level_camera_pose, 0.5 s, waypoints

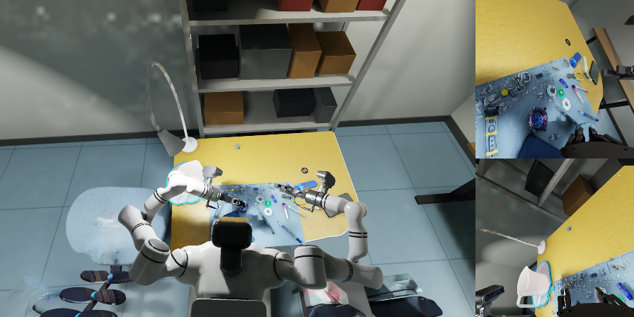R 212 1027 497, -70 51 50, 60 80 2, 46. L 48 1067 435, 76 64 -1, 59 -70 -41, 14. Camera 1195, 2 85 53, 100 -3 0
R553757374430551550560580502046 L512767359576564499559430459014

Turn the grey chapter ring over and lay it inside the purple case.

R565763385447569549577564493046 L511773359556583500576448460021
